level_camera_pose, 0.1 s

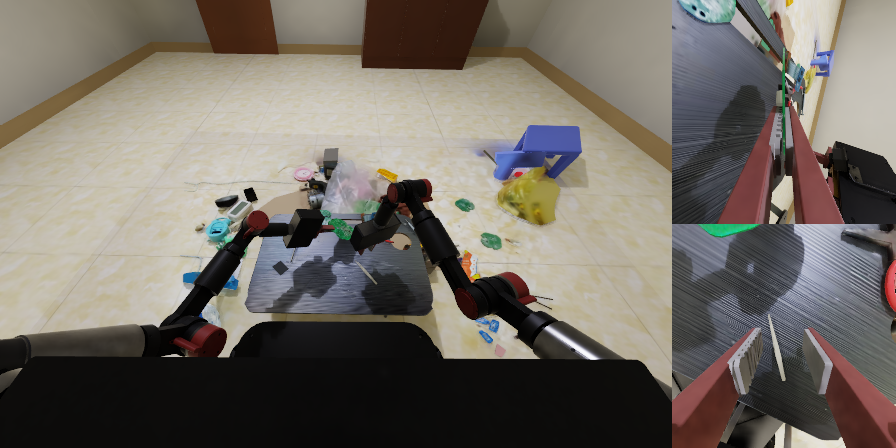R 104 686 420, -14 99 5, 89 10 45, 33. L -21 667 496, 78 49 39, 44 -87 22, 2. Base. Camera 766, 0 79 61, 100 0 0
R526672355486599505589510545033 L495667374578549539544413522002 B500500500

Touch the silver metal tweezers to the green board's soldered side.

R525673351494600502584504555033 L495667374579550535545413520000
